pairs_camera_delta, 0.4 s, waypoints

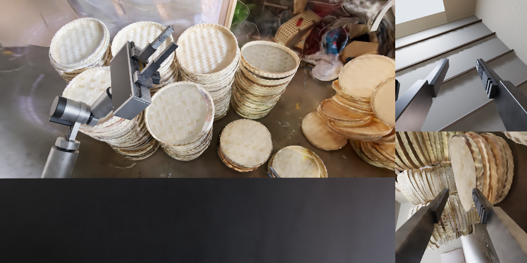R 311 174 800, -37 -69 62, 0 67 74, 34. L -55 -175 361, 75 -44 -49, -24 -88 42, 38. Base. Camera 961, 0 -45 -89

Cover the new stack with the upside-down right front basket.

R: position x=+0 y=-16 z=-43 rotation rx=-0.5 ry=+0.2 rz=-0.3 grip=-1 | L: position x=+0 y=+0 z=+0 rotation rx=-0.1 ry=-0.3 rz=+0.2
